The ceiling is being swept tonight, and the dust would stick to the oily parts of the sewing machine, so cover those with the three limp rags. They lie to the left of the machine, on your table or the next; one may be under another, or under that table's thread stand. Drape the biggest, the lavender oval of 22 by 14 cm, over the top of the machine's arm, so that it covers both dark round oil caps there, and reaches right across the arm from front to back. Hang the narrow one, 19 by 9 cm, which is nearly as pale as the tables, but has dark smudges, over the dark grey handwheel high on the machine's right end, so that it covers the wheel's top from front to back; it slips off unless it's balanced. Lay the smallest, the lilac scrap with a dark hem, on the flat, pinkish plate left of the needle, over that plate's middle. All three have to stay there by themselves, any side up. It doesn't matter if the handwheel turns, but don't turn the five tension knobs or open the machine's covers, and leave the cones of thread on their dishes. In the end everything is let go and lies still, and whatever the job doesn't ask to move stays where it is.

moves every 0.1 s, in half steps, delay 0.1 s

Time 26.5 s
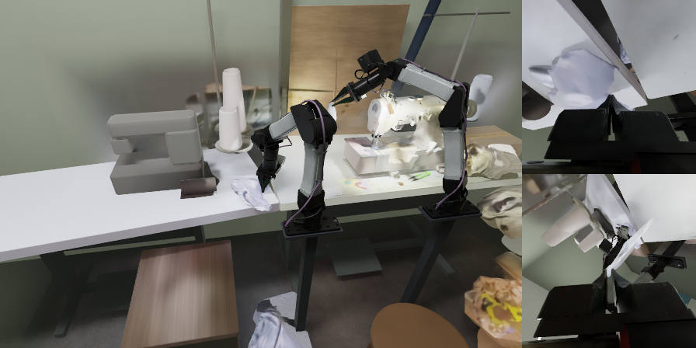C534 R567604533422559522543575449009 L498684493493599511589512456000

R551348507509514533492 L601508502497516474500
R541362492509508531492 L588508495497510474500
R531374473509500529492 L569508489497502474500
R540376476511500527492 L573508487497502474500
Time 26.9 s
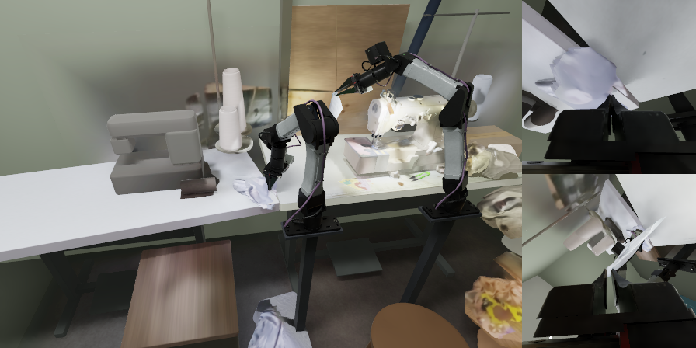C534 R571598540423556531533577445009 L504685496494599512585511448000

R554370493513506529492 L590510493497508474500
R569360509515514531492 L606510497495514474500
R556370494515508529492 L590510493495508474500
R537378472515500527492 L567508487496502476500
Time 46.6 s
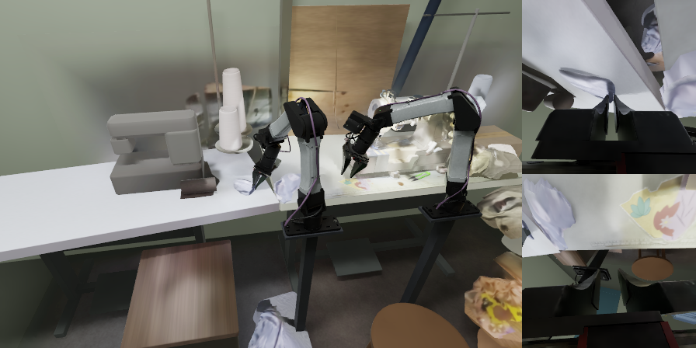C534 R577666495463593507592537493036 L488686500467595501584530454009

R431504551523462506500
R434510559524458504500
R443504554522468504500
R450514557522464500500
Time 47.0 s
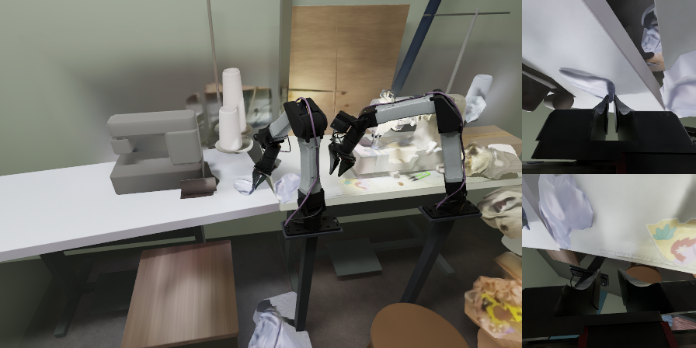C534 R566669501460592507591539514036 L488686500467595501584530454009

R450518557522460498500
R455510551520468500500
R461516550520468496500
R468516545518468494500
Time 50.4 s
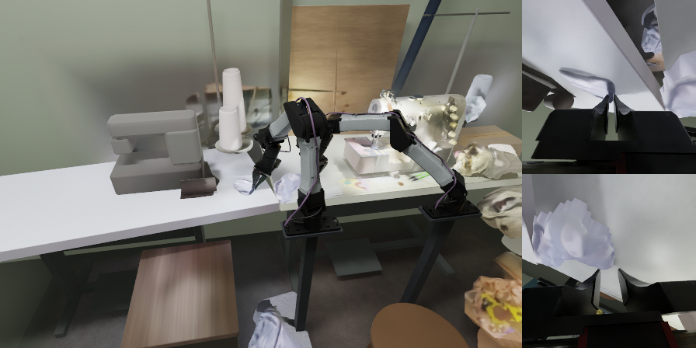C534 R550684516466594503577526558036 L487686500467595501584530454009

R490518505
R490522505
R490524505
R490522505
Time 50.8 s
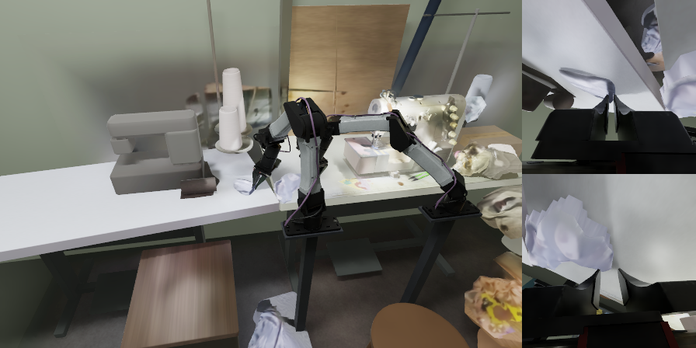C534 R550687516466594503577525558036 L487686500467595501584530454009

R490516505502500504464
R490514505502500504464
R497516506504502500481
R500520504
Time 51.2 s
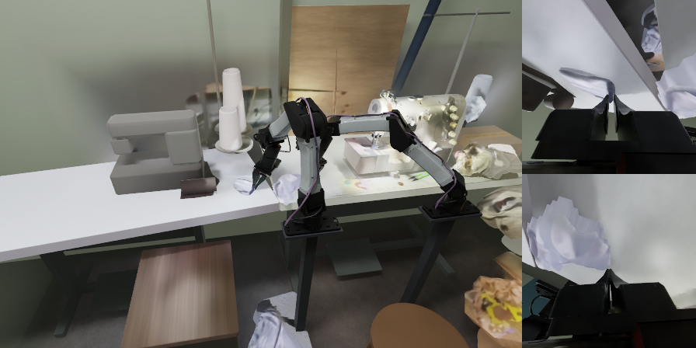C534 R549686516464593504577527558000 L487686500467595501584530454009

R500518502
R498514500
R494508501
R494504501
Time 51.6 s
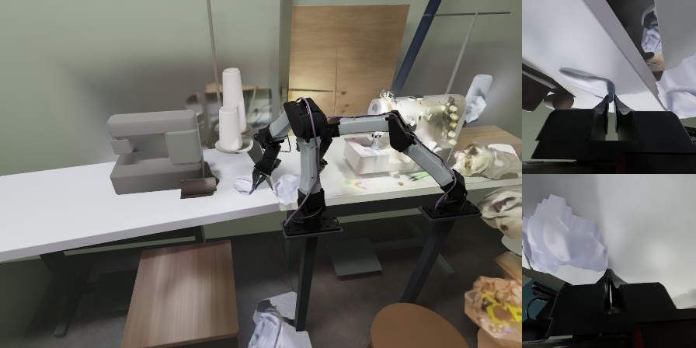C534 R550688516466594504577525558000 L487686500467595501584530454009

R492504501
R494504501
R494504501
R494506501
R494504501
R494504501
R496504500
R496504500
R496504500
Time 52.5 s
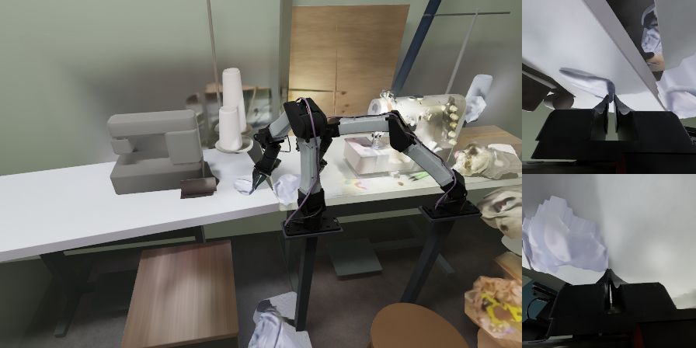C534 R549688516465594505577526558000 L487686500467595501584530454009

R496504500
R496504500
R496504500
R496504500
R498504500
R496488500
R496470502
R489466507502496504517
R481462512505494506517
R481464510507490505533
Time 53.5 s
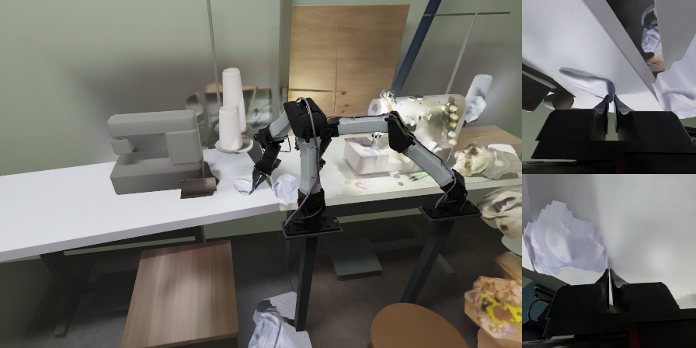C534 R547687518463593507576526559016 L487686500467595501584530454009

R481468508507488505520
R492484501502488502512
R500496498500492500500
R503500494498494498500
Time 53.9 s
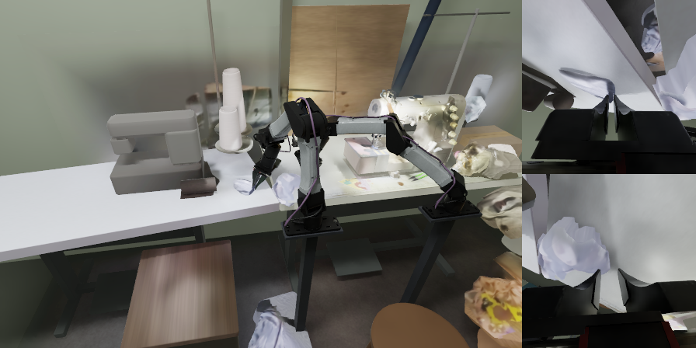C534 R544686520460591509573526563035 L487686500467595501584530454009

R503502494
R503508494
R503514492
R503518492
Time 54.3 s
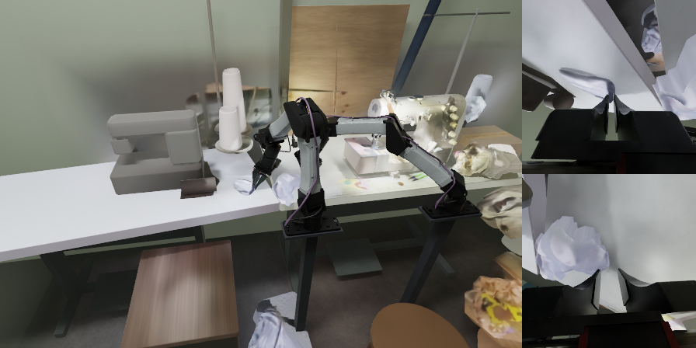C534 R544687520460591509573526563035 L487686500467595501584530454009

R503524492
R503524494
R503524494498496498465
R503524492498496498465
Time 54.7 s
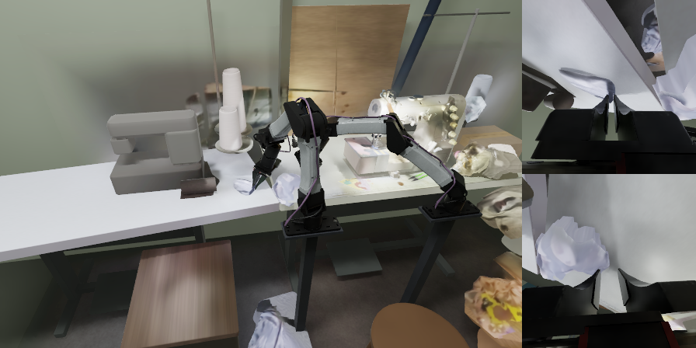C534 R542686520457590508572529563019 L487686500467595501584530454009

R514526497499498492481
R523530494497498488493
R523530494497498488493
R523530494497498486493
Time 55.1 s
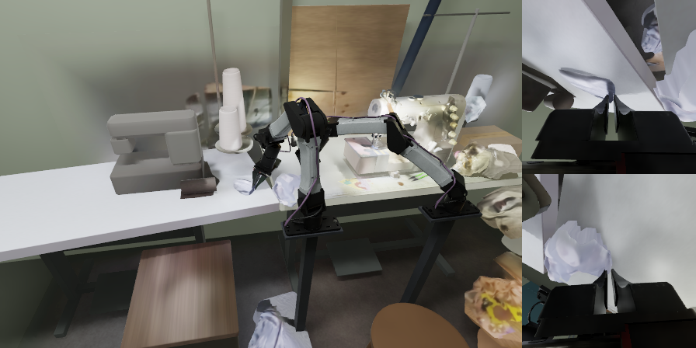C534 R541686520455589509571530564008 L487686500467595501584530454009

R523530494497498486493
R523530494497498488493
R523530494497498488493
R523530494497498486493
R523530494497498486493
R523530494497498486493
R523530494497498486493
R523530494497498486493
R523530494497498486493
R523530494497498486493
R523530494497498486493
R523530494497498486493
R523530494497498486493
R521496488499498490493
R520464480499498492493
R522438476493504495493
R525412473486508497493
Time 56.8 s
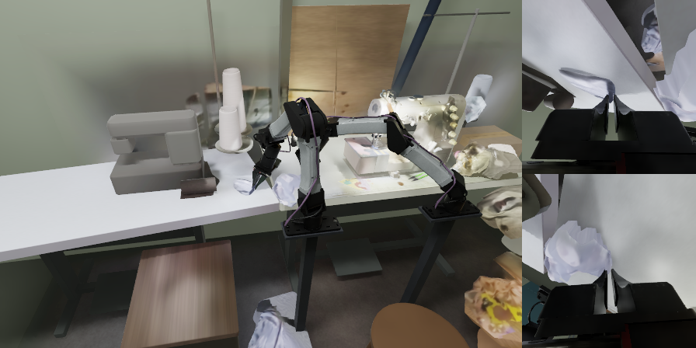C534 R541685520455589509571530564008 L487686500467595501584530454009

R525388471476518502493
R525368467467524507493
R523356466459528514493
R522344464453530517493
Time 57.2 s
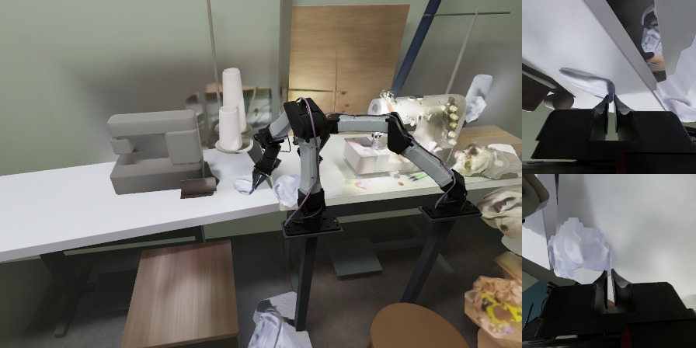C534 R544681517458591504577534554008 L487686500467595501584530454009

R519358470464524518493
R517350470462524520493
R520348462460524520493
R522344458454528519493
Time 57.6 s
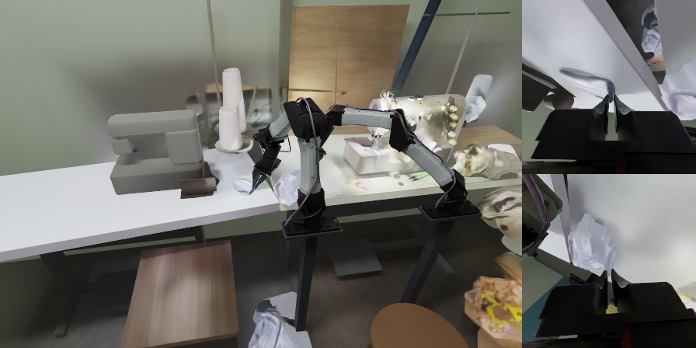C534 R545671517453588496581545537008 L487686500467595501584530454009

R520364464463520516493
R522360464462522518493
R522352462458524520493
R522364464466518518493
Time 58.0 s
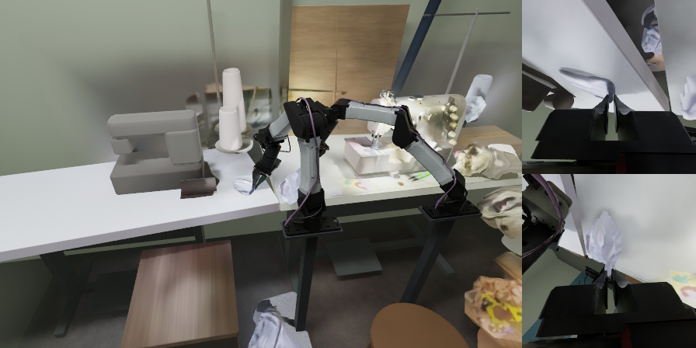C534 R546663515449585489583552519008 L487686500467595501584530454009

R524358463462520518493
R526360459458522518493
R530356455451526517493
R532346455448528519493
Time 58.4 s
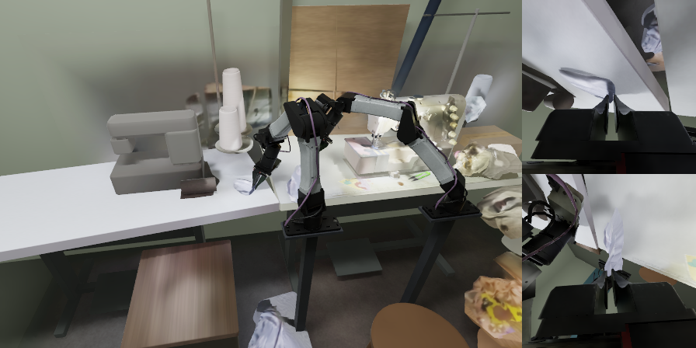C534 R547653514443581484582557500008 L487686500467595501584530454009

R524362461462520520493
R522362462460520522493
R515384466472512519493
R511398473480508518493
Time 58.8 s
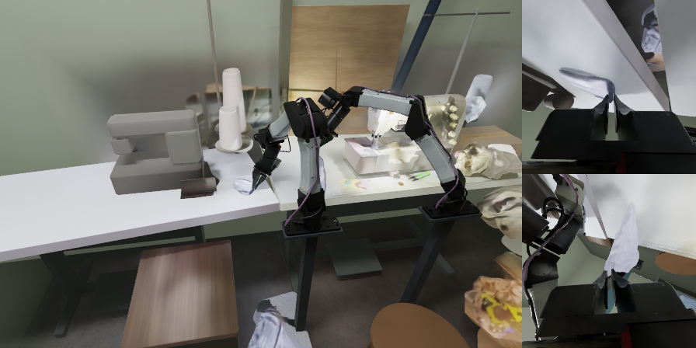C534 R549644511439576479579558481008 L487686500467595501584530454009

R508408477488502517493
R510410479492500519493
R510412479494498519493
R512412479494498519493
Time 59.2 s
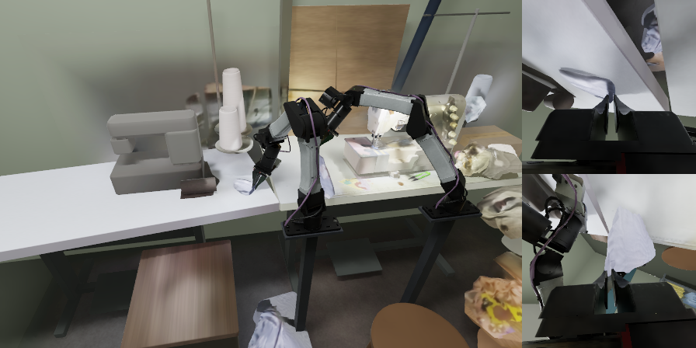C534 R549643511438575477578558477008 L487686500467595501584530454009

R510420483496498517493
R509438485497498512493
R505468491497498506493
R502492496
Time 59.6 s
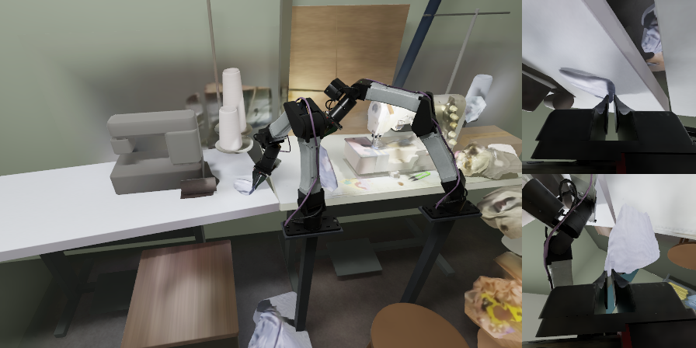C534 R550632509432569476573564477008 L487686500467595501584530454009

hold
R500506502
R502508502
R502512500
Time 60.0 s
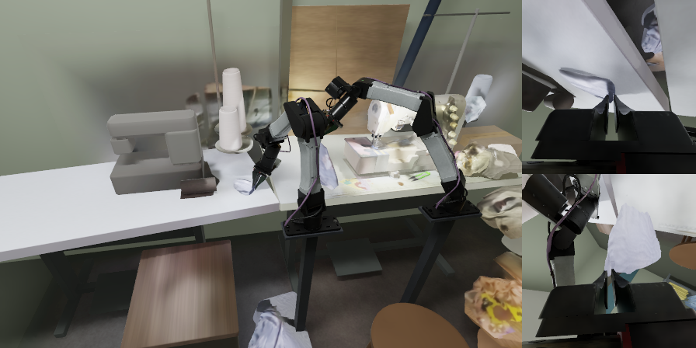C534 R550631508431568476573565477008 L487686500467595501584530454009

R502514500
R500512500
R500512500
R500510502
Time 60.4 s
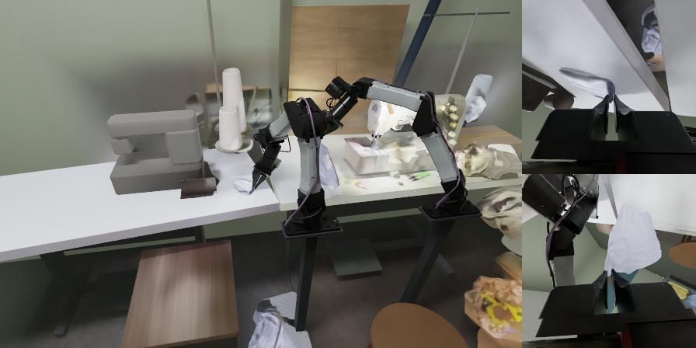C534 R550631508432569475573564477008 L487686500467595501584530454009

R498510502
R498510502
R498510502
R498508502
R498508502
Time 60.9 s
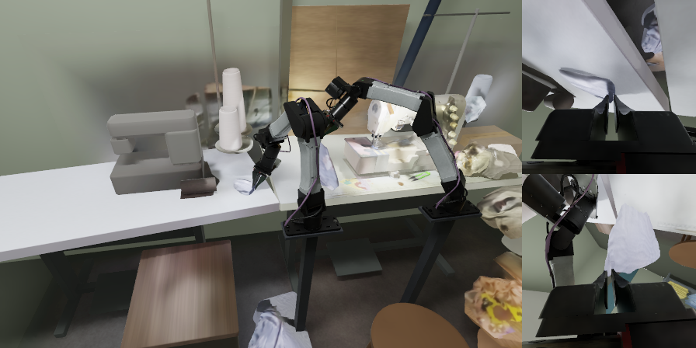C534 R550631508432569475573564476008 L487686500467595501584530454009

R498508502
R498508502
R498504502
hold
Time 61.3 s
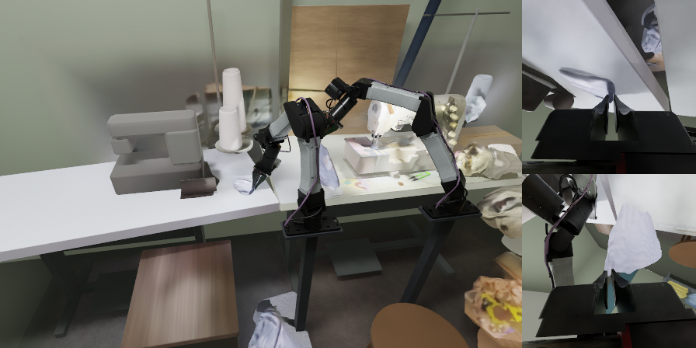C534 R550632508433569475574563476008 L487686500467595501584530454009

hold
hold
hold
hold
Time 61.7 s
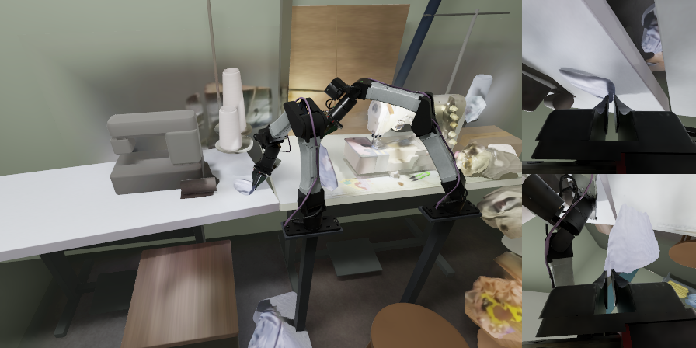C534 R550632508432569475574563476008 L487686500467595501584530454009

hold
hold
hold
hold
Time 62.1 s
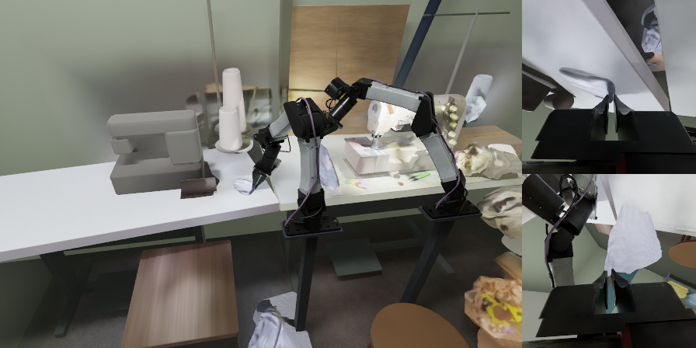C534 R550632508432569475574563476008 L487686500467595501584530454009

hold
hold
hold
hold
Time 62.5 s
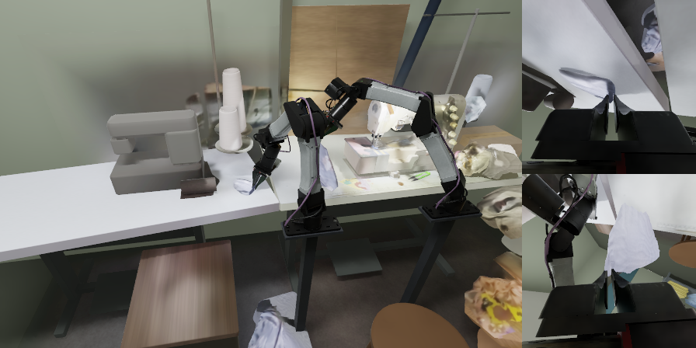C534 R550632508432569475574563476008 L487686500467595501584530454009

hold
hold
hold
hold
